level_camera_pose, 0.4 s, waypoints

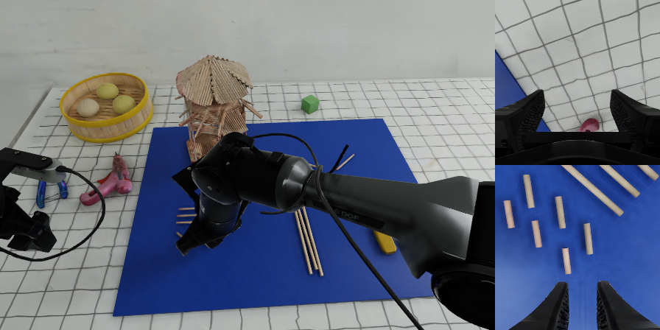R -60 486 265, -15 98 13, 71 2 70, 16. L -344 428 232, 5 99 11, -96 2 29, 70. Camera 535, 0 75 66, 100 0 0
R485622316485598513571502570016 L414607308505599511404502529070

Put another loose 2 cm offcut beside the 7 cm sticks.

R516621320498599513598499522022
